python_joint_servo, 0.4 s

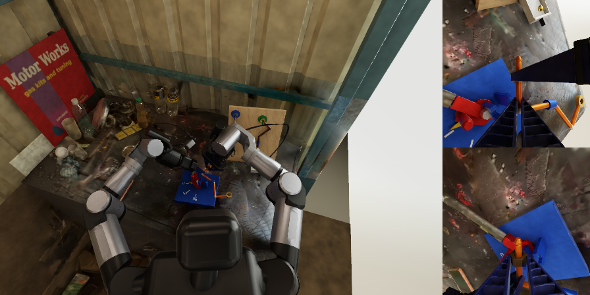R joints -102 -43 57 -69 -93 85 5, 500 -23 137, 26 25 -93, -64 -68 -36, 21. L joints -90 51 -58 -65 125 72 91, 479 4 135, 4 -73 -68, -56 -58 59, 7. Camera -115 -40 1040, 63 -4 -78, -6 -100 0
right.servo_j([-1.782, -0.755, 1.001, -1.208, -1.630, 1.486, 0.088])
right.gripper.move(0.021)
left.servo_j([-1.574, 0.898, -1.020, -1.135, 2.174, 1.259, 1.588])
left.gripper.move(0.007)

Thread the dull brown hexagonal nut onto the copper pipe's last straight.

right.servo_j([-1.781, -0.755, 1.002, -1.233, -1.629, 1.484, 0.110])
right.gripper.move(0.000)
left.gripper.move(0.000)
